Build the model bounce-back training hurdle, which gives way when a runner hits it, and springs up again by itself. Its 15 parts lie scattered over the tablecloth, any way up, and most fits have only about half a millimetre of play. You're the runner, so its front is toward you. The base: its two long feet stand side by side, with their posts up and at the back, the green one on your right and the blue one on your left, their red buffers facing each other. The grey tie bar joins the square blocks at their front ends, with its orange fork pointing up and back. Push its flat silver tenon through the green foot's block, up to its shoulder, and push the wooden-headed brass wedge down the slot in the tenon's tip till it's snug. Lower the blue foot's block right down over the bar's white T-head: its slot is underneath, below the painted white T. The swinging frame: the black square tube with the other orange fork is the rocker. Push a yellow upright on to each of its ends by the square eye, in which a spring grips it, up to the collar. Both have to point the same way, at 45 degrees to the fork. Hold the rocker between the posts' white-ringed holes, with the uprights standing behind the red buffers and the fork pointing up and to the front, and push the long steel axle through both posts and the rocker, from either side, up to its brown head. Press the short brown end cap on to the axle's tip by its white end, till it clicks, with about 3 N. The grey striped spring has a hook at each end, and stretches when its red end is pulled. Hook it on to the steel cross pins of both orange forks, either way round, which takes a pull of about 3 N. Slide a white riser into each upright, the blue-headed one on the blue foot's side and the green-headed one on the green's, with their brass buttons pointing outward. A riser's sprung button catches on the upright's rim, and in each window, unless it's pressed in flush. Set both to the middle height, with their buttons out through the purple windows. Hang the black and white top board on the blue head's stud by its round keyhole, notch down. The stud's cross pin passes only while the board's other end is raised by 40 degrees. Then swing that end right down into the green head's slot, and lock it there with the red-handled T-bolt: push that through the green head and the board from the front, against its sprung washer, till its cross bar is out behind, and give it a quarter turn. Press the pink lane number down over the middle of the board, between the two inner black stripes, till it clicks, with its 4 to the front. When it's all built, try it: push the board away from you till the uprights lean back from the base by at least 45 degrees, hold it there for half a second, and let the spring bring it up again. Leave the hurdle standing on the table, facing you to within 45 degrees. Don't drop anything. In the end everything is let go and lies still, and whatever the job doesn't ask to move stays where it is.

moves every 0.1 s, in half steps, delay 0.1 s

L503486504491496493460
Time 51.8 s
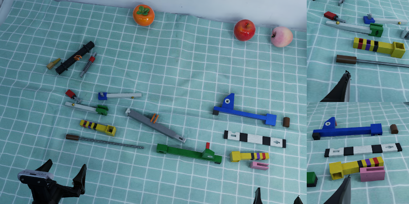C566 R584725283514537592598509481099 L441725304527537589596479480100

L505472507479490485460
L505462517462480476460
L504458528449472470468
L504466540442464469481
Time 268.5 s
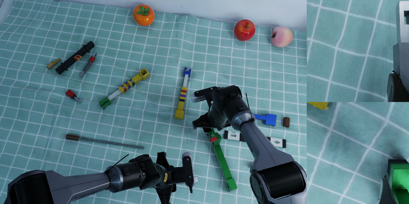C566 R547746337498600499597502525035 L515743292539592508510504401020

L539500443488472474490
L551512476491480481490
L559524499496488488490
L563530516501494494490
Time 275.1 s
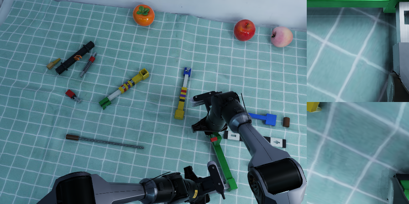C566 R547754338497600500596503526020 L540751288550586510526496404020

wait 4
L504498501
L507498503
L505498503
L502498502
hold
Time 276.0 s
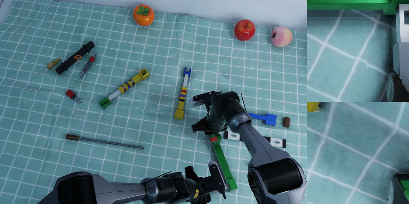C566 R547754338497600500596503526020 L540751288550586510526496404020

hold
L509498503498500498490
L513498504
L513498504
L515498504
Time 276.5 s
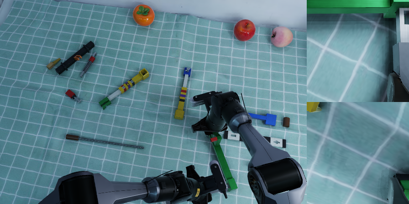C566 R547754338497600500596503526020 L541751288550586509525495403020

L517498503
L512498502
L513498504
L517498503
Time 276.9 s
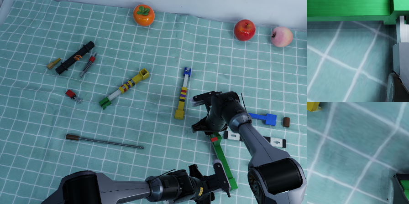C566 R547754338497600500596503527020 L543751289550586509525495403020

L515498504
L500500500500500500490
L500500500
hold
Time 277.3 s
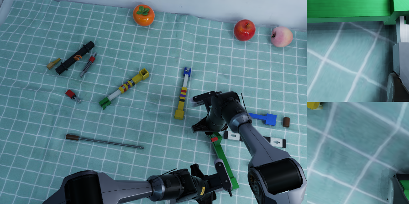C566 R547754338497600500596503529020 L544751289550586509526495404020

hold
L502502498504498499490
L503502495506496497490
L502502498504496497490
hold
L506502501
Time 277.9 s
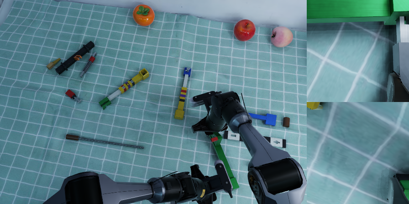C566 R547754338497600500596503529020 L544751289549586511526497404020

L512500500
L512500500
L516500501
L521500505
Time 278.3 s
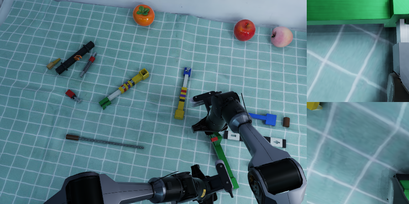C566 R547754338497600500596503528020 L545751289549586511527497404020

L519500503
L500500500500500500490
L500500500
hold
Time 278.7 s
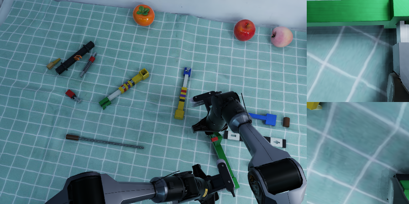C566 R547754338497600500596503529020 L546751289549587511527497404020

hold
L502502500502500498490
L502502500503500495490
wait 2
L506502501
L513500504
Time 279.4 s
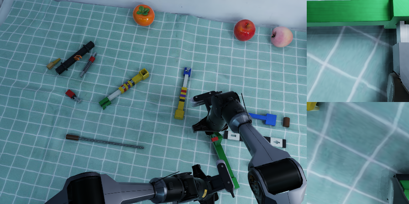C566 R547754338498600500596502528020 L546751289550586512527497404020

L517500505
L521500507
L500500500500500500490
R498502498 L500500500
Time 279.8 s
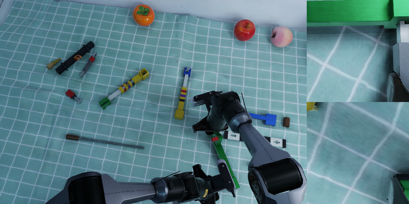C566 R548754338498600500596502528020 L546751290549587511527497404020

R495502497
R495502497
R495502497
R495502497
R495502497 L500502500497500496490
R495502497
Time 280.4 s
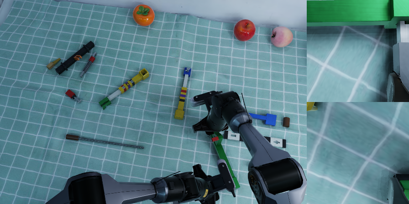C566 R548754338498600500596502528020 L546751290549586512527497404020

R496502499
R495502497 L507500503
R495502497 L511500504
R495502497 L515500506
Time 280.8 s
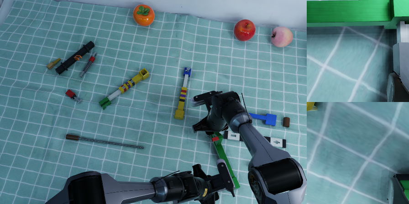C566 R548754338498600500596502528020 L546751290550586511527497404020

R495502497 L519500507
R495502497 L500500500
R495502497 L500500500500500500490
R495502497 L500500500
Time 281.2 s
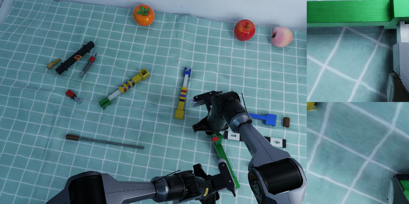C566 R548754338498600500596502528020 L546751290549586511527496404020

R495502497
R495502497
R495502497 L502500498502498500490
R495502497 L501500496502496500490
R495502497 L501500496
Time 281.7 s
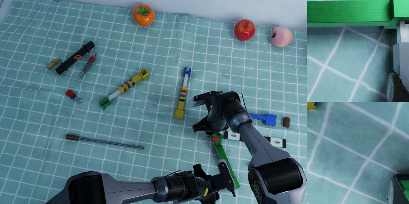C566 R548754338498600500596502528020 L546751290549586511527497404020

R495502497
R495502497 L506500501
R496502499 L513500504
R495502497 L515500504
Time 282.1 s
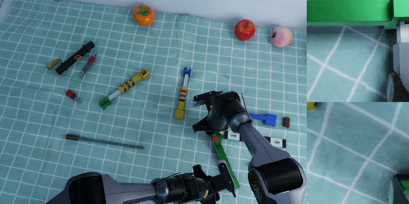C566 R548754338498600500596502528020 L546751290549586512528497404020

R495502497 L521500505
R495502497 L500500500500500500490
R495502497
R495502497
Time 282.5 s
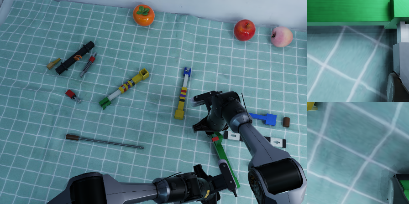C566 R548754338498600500596502528020 L546751290548587512529497404020

R495502497
R495502497
R495502497 L500500502
R495502497 L500500502498502498490
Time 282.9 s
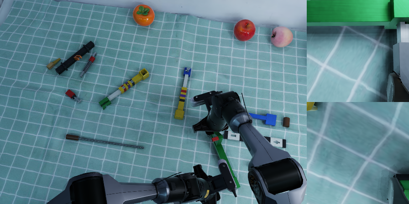C566 R548754338498600500596502528020 L547751290548587512529497404020

R495502497
R495502497
R495502497 L507500503
R496502499 L511500504
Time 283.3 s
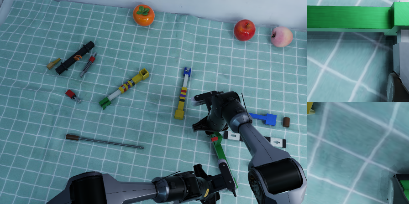C566 R548754338498600501597502524020 L547751290549587511527497404020

R496502499498492500490 L513500506
R496502499498492500490 L517498507
R498500498498492500490 L519498507
R498500498498492500490 L515500506
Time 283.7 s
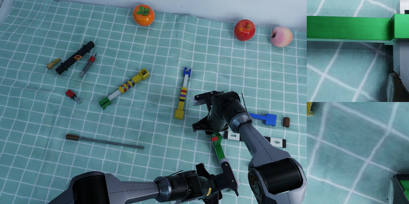C566 R548754338498600501597502524020 L549751290549586511527497404020

R496502499498492500490 L513498506
R496500499 L513498506
R498500498 L509498505
L507500503
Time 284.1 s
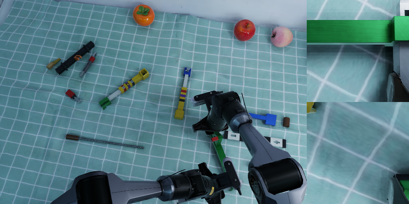C566 R548754338498600501596502526020 L550751291549587511527497404020

L507500503
L507500503
L507500503
L505500503
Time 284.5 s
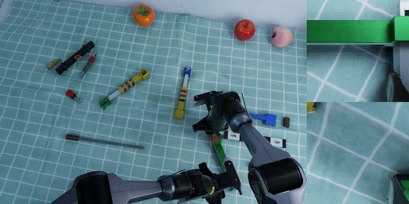C566 R548754338498600501596502527020 L550751291549587511528497404020

L503500504
hold
hold
L498500500
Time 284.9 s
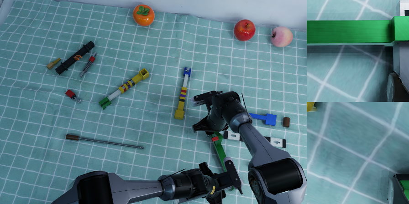C566 R548754338498600501596502528020 L551751291549587511528496404020

L496502499498500502490
R498500498498502500517 L496502499498500502517
R498500498498502500517 L496502499500500502517
R498502498498502500513 L496502499500500502513
R502490502502494500500 L495504497
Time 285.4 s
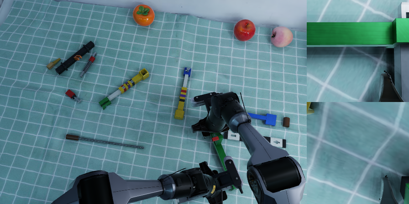C566 R547756337497600498597503523034 L551751291549587511528496404035

R503484506506492499500 L493504495
R503486506506492499500 L493504495
R503488504504494499500 L493506495
R502492502 L493504495
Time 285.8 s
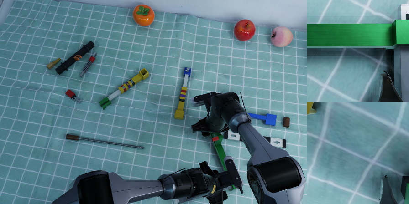C566 R547755337497600499597504524035 L551751292549586511528496404035

L493504495
L493504497
L493504497
L496502499
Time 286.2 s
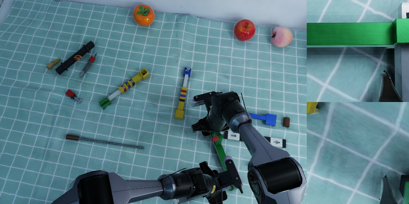C566 R547755337496600499597504525035 L551751291549587511528496404035

hold
hold
hold
hold
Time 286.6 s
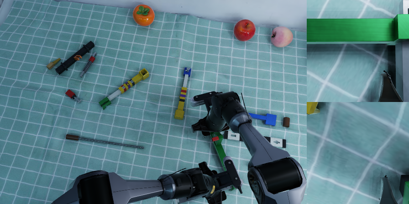C566 R547755338496600500597504525035 L550751291548587511528496404035

R500486500
R498470500
R504446499504500499500
R508426499506500499500
R525402490515506504500
R538388484521510507500
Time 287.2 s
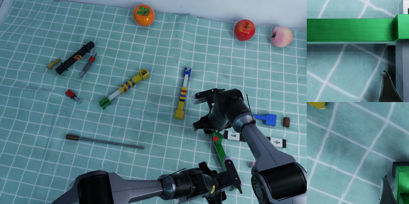C566 R547746337496600502597503526035 L550751291548587511528496404035

R556382469530514507500
R568384457534518509500
R570390442538518510500
R571390440544520511500
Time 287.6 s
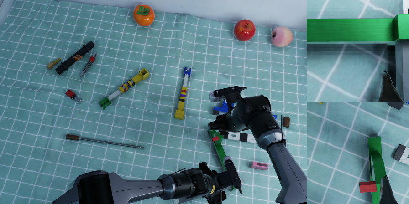C566 R556726331494598518598503520035 L550751291548587511528496404035

R567400428548520510500
R566408418550522508500
R562422407552522508500 L494486499
R561432399554524507500 L487474496
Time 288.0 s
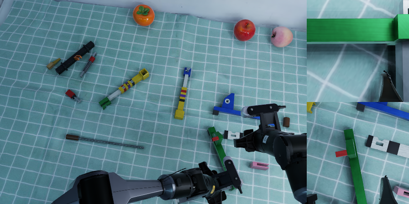C566 R568708317494589544600502510035 L550751291548587511528496404035

R553452400556524505500 L480454503
R545468404555522503500 L475442510502498498500
R531482426545518503500 L477436544503496495493
R522490448537514502500 L480432578505492493493
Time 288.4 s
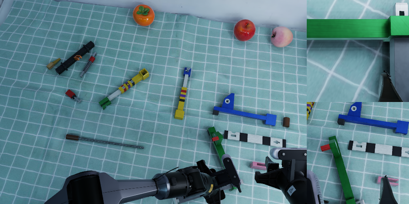C566 R577700298499572570600503498035 L548744292549587511529496404034

R510492476523508502500 L480430615509488490500
R505494495512504502500 L483422630510486488500
R501492506507502503500 L477420635510486488500
R501492508505502503500 L469420635512486488500
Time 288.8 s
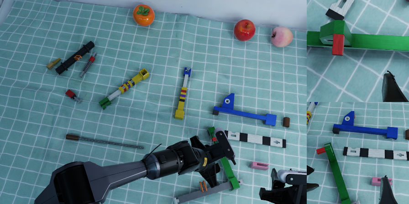C566 R579700293502564577600503494035 L544733310551584519536499407029

R501492508 L457434633511486492500
R501492508 L448446632510486496500
R501494506 L434466630506486501500
R501496504 L426480630505486503500
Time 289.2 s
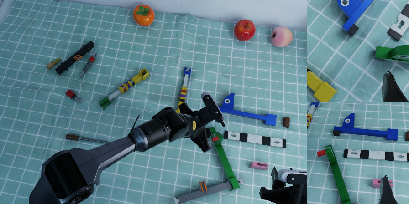C566 R579699293502563578600505494035 L537723333552581528544503410029

R501498504 L415496625503486506500
L410504622501486506500
L404506617501486506500
L399504614501486506500
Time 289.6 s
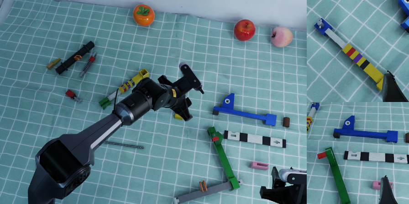C566 R579699293502562579600505494035 L522721355546581535552507415029

L392504607501488506500
L387502603501488506500
L380502597501488504500
L377502591499488504500
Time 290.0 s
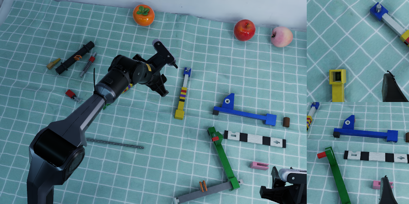C566 R579699294502562578600505494035 L503721373540583539559509420029

L373502581499490504500
L370502576501490504500
L365504567501490504500
L362502563501490504500
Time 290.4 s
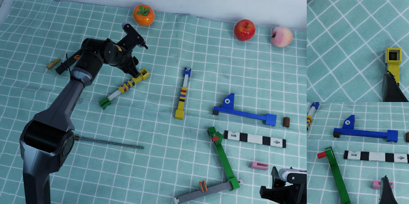C566 R579699294502562578600505494035 L481721387535584542565511425029

L361502555500490502500
L358502549500492502500
L358512539498492502500
L357520531496492503500
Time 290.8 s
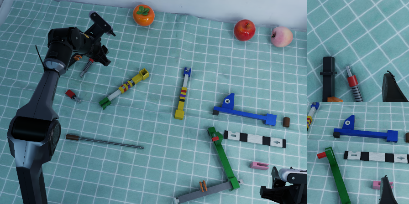C566 R579699294502562578600505494035 L456721396529584545570513430029

L361540519492492501500
L364556512488494500500
L367570501486494498500
L368576495485494496500
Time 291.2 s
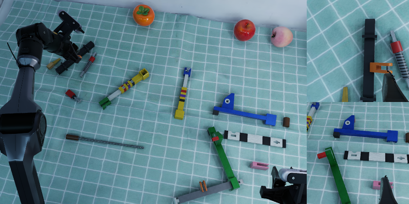C566 R579699294502562578600505494035 L432727400525587543574511434029

L376572488487494496500
L384566482487496494500
L410552484491498493500
L433540485493498495500
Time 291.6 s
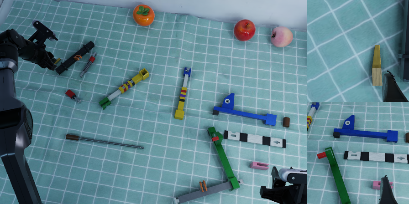C566 R579699294502562578600505494035 L411739397525590536577504437029

L466522493
L490510500
L503504504
L507502503
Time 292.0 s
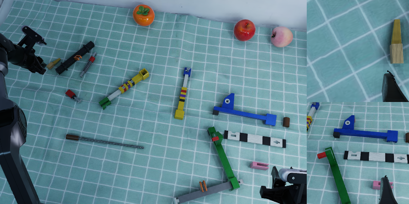C566 R579699294502562578600505494035 L403742395525590535578503438029

L509502503
L509502503
L507502503
L504502501
